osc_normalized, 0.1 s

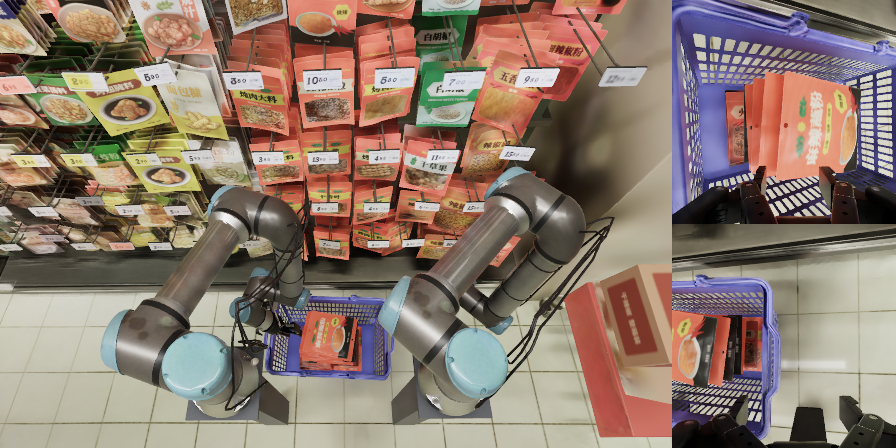R 234 -258 413, 0 17 -98, -2 -98 -17, 87. L 257 175 311, -6 -51 -86, -9 -86 51, 54. Camera -143 -10 1857, 50 1 -87, -1 -100 -2

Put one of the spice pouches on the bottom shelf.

[0.000, 0.000, 0.000, 0.000, 0.000, 0.000, -0.99, 0.044, -0.041, -0.070, -0.090, 0.021, -0.011, -0.22]
